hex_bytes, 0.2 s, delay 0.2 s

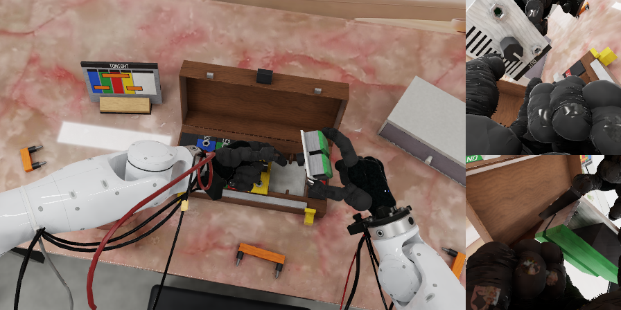R 166 789 312, -95 7 31, -28 30 -91, 74, tips -16 -100 206, -13 -196 204, 8 -122 129, 21 -120 123, 31 -118 111. L 85 793 309, 94 -34 6, 32 92 21, 42, tips -14 116 191, -13 173 194, -1 122 126, 9 123 120, 18 125 101. Camera 957, 0 93 38, 100 0 0

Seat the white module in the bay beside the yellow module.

8008008008008008005DF8008008008008008008008008008008008008008008007F97FF86980480A806922800800800800800800800800800800800800800800800
